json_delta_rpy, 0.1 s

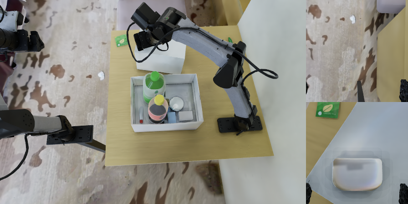R 354 4 197, 51 18 -84, 30 -95 -2, 90. L 274 446 303, 47 0 -88, 1 -100 0, 94. Camera -178 9 841, 35 -1 -94, -6 -100 -1

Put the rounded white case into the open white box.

{"right": {"position": {"x": 3.5, "y": 1.1, "z": -5.5}, "rotation": {"roll": -0.4, "pitch": 0.0, "yaw": 0.0}, "grip": 0.96}}
